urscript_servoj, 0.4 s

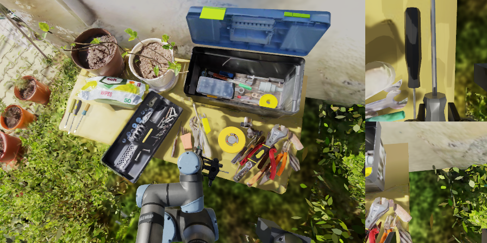R joints -71 -54 -111 -77 82 16, 379 -315 424, 49 1 -87, 1 -100 0, 88. L joints -72 -64 -153 -54 88 108, 258 192 48, 0 -4 -100, -100 2 0, 27. Camera 255 134 1118, 17 16 -97, 25 -96 -11
servoj([-1.2436, -0.9409, -1.9450, -1.3427, 1.4241, 0.2730]) # right
rq_move(0) # right
servoj([-1.2592, -1.1123, -2.6663, -0.9410, 1.5384, 1.8925]) # left
rq_move(177) # left

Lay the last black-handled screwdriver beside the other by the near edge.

servoj([-1.2587, -1.1299, -2.6759, -0.9152, 1.5384, 1.8929]) # left
rq_move(145) # left
